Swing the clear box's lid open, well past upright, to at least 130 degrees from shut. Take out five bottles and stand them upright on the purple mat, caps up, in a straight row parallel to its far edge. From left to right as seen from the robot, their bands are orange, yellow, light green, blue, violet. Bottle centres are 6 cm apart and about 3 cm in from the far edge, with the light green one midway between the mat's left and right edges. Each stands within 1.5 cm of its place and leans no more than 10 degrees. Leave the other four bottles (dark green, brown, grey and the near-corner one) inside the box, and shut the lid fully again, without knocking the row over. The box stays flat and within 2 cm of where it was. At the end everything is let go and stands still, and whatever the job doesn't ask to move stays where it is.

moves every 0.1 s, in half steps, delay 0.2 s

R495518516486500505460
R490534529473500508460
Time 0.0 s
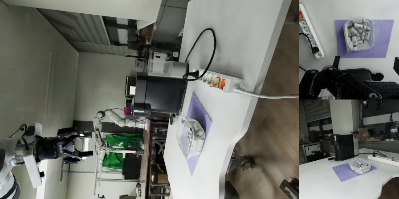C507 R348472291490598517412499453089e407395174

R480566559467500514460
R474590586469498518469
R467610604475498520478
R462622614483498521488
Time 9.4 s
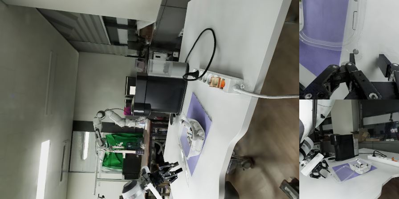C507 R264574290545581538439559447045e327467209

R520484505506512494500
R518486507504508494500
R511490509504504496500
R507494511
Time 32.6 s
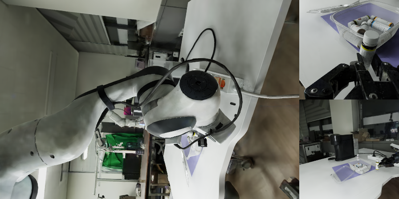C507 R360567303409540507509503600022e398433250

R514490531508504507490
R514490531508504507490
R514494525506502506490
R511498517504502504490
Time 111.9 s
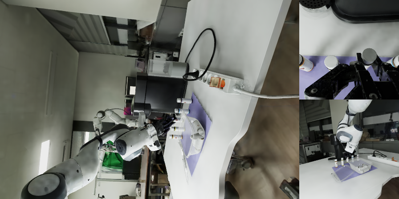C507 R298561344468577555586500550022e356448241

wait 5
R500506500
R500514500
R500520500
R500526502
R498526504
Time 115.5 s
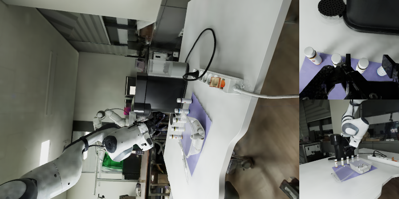C507 R301547340451572549571500571057e364430235

R540482326548408505500
R543492312558414504500
R545500309564420502500
R543506308572428501500
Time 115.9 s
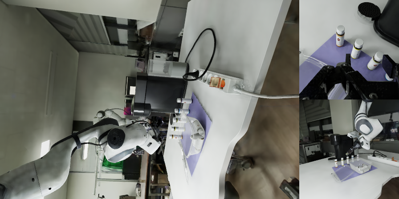C507 R304546321428560535532484593057e373420232

R541510310576434499500
R536514318582440496500
R534518328587444492500
R528520348591450486500
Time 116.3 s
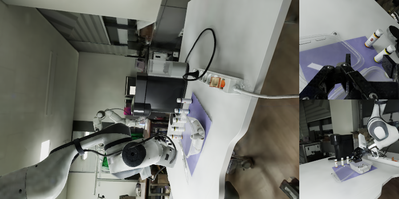C507 R308551297417548527500450587057e377415228

R523524361591454482500
R514524385590458478500
R506528404588460476500
R501528432580466475500
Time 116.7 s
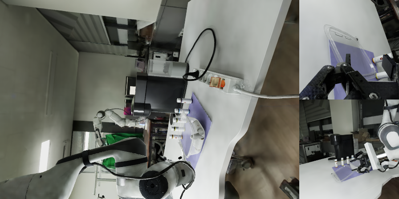C507 R310556278413541528479418553057e376415228

R497528452570472475500
R488532471552480479500
R479536483539484483500
R473540490523488488500
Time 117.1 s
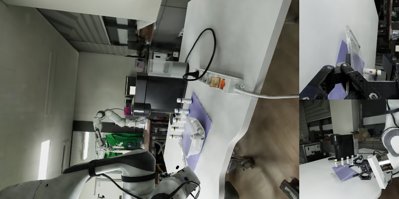C507 R309559271414540531464408518057e372417228

R468546496515490491500
R476538496508494495500
R487530491504494496500
R495520488502494496500
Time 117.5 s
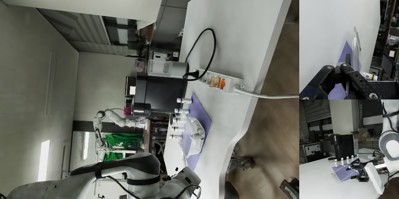C507 R305564272414540532461408508057e368420229

R499512486502496496500
R501506484502496496500
R501504482502496496500
R501504482
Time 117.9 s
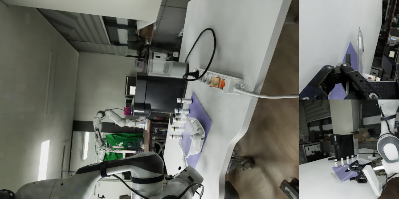C507 R304566273414540532460408508057e367422230

R501504484
R501502488
R503500492
R502500496
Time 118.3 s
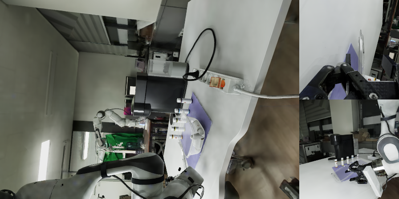C507 R304566271414540532460409506057e366423230

hold
hold
hold
hold
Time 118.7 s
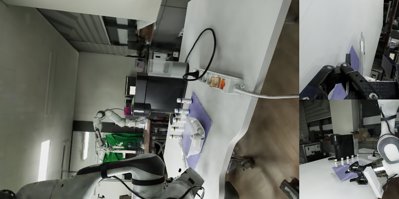C507 R304567270414541531459409506057e366422230

hold
hold
hold
R500496502
R500496502
R500496502
R500496502
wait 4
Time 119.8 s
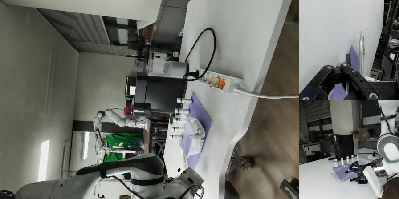C507 R304566271414541531459409506057e367422230

hold
R486504505
R471506510
R459510515
R450514521
R454506521488506503500
R461500517478510506500
R469486516463516514500
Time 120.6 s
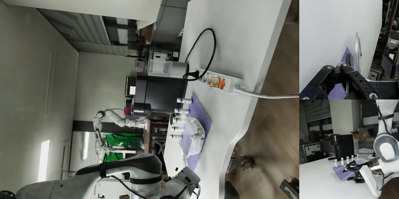C507 R299565272414541531459409506057e366422229

R477472516455522519500
R487454517448528527500
R495440520444532532500
R504432522441534538500
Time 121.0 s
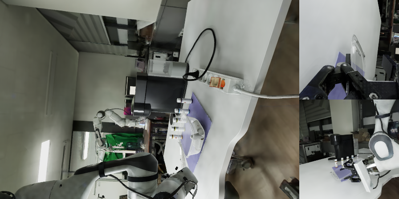C507 R295562274414540531468409527057e367421229

R514428523441534540500
R522426526439534542500
R526422526439534544500
R532424528437534544500
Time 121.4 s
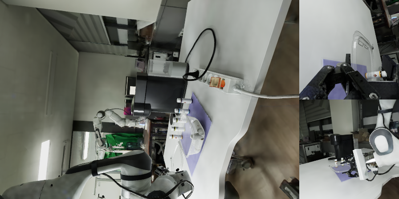C507 R296553278413535535490418556057e373417227

R536426531437532544500
R542434533435530538500
R546442533432528533500
R552454534428526527500
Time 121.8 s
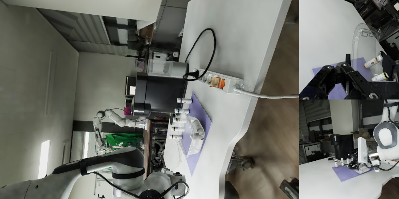C507 R302544284414531541515440578057e379412224

R554462534426526521500
R556472534425522517500
R558480534423520515500
R552484528423520513500
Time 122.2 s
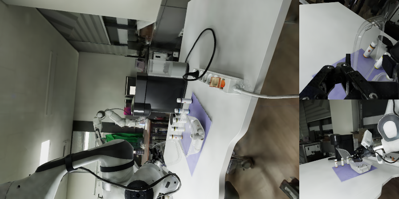C507 R311539290416537541532473591057e385407220

R547488521423522513500
R534486502423526513500
R523484484423530513500
R523486486425532515500
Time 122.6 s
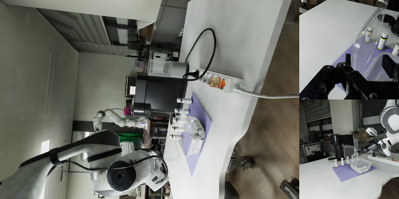C507 R321537293419547534543509590057e389404217

R527490490425532515500
R541500511425530515500
R554512532425530517500
R559528548429532517500
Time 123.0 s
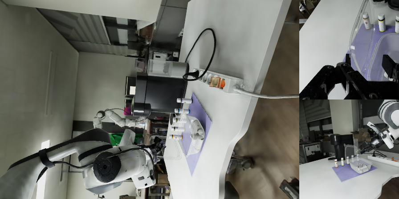C507 R326536293422555528555541573057e391403214

R558542560431532519500
R548560557437530520500
R540576555440528522500
R531582544448524521500
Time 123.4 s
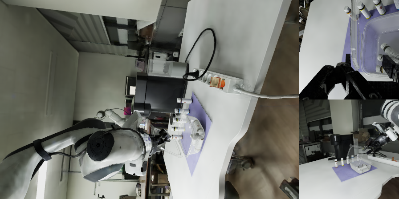C507 R338538300424560525564563545057e394404218

R526582536454520521500
R518570525463516520500
R513560517467514518500
R516538507475510514500
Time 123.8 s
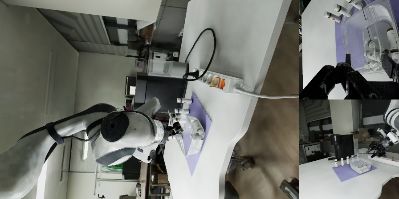C507 R345548306424560523564573522057e396409227

R520520501481504513500
R523488492493496510500
R525462486503490508500
R526436478512482507500
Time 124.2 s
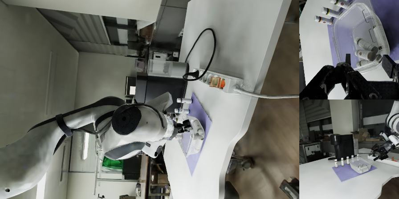C507 R350552307424561522564575514057e397411230

R524416466520478505500
R512432465516482505500
R500454464508486507500
R492476467501490508500
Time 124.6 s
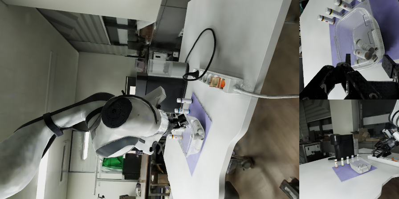C507 R356543307424560523564573524057e399408226

R488492471499492510500
R488500477497492510500
R487500479497492510500
R491500485497494508500
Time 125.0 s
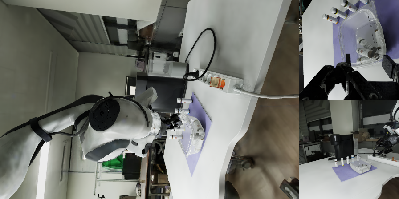C507 R356540305423560522564572527057e400406222

R492500493498496506500
R494502498
R496504500
R496506502
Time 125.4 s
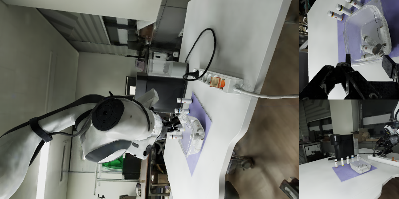C507 R355540303421557520561575528057e400406222

R498506504
R498504504
R500502506
R500500506
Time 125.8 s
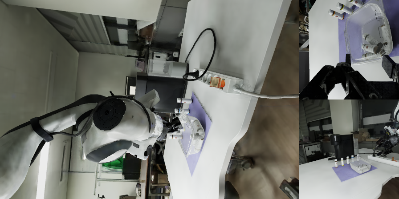C507 R355540302420557519560575528057e400406222

R500500506
R500500504
hold
hold
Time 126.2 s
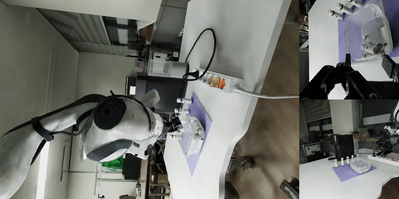C507 R355540303420557519560575528057e400406223

hold
hold
hold
hold
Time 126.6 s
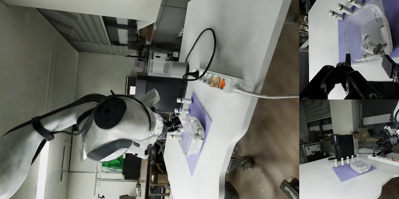C507 R355540303420557519560575528057e400406223

hold
hold
hold
hold
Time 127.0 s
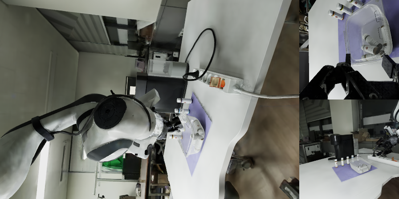C507 R355540303420557519560575528057e400406223

hold
hold
hold
hold
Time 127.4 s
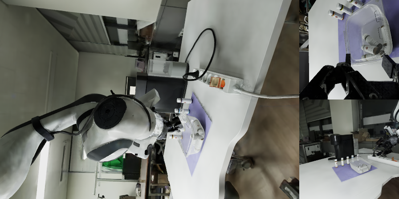C507 R355540303420557519560575528057e400406223

done
